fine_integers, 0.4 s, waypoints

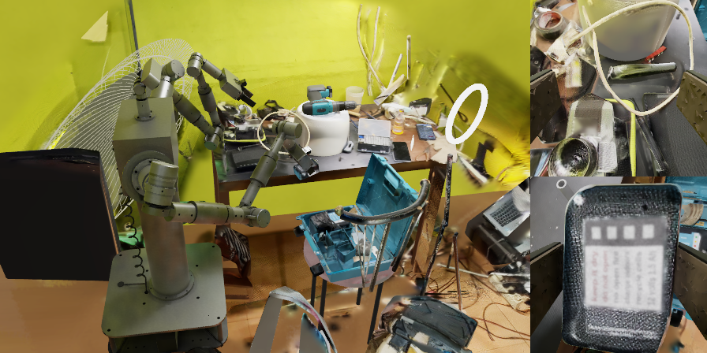R 546 126 292, 47 33 -82, 38 -91 -15, 62. L 358 433 460, 74 2 -67, 1 -100 -2, 78. Camera 142 -1491 1376, 12 82 -56, 99 -14 0
54630,12552,29170,-27346,-4752,-7871,6239,35794,43338,46024,-28532,-45,-12627,7800

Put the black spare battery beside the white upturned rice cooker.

49933,18161,33021,-25266,-9542,-8952,2124,35794,43338,46024,-28537,-48,-12608,7800
